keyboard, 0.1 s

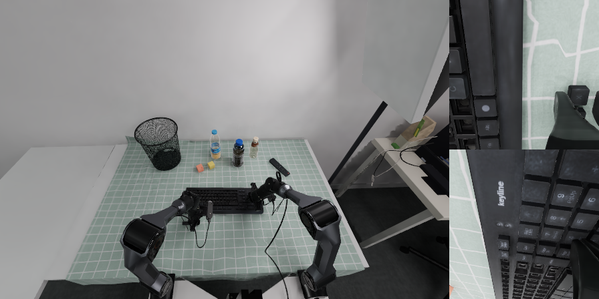R 122 879 431, -42 90 11, 9 17 -98, 0. L -145 892 329, -1 100 -2, -1 -2 -100, 25. Camera 918, 0 74 67, 100 0 0

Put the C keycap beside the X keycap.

L> d3 r7 w13
